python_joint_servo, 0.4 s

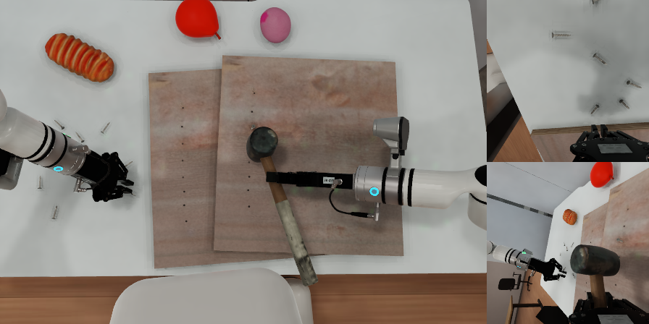R joints 19 87 44 57 -33 57 -50, 289 -94 114, 15 88 -45, 17 -47 -87, 24. L joints -46 -79 156 57 57 55 91, 287 176 50, -16 -43 -89, 98 -14 -12, 10. Camera 144 -11 881, 22 -3 -98, -2 -100 3
right.servo_j([0.333, 1.513, 0.772, 0.992, -0.581, 0.992, -0.879])
right.gripper.move(0.024)
left.servo_j([-0.811, -1.387, 2.724, 0.992, 0.987, 0.955, 1.593])
left.gripper.move(0.010)

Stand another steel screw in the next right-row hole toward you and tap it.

right.servo_j([0.408, 1.591, 0.770, 0.863, -0.581, 1.017, -0.892])
right.gripper.move(0.000)
left.servo_j([-0.875, -1.502, 2.704, 0.813, 1.059, 1.081, 2.026])
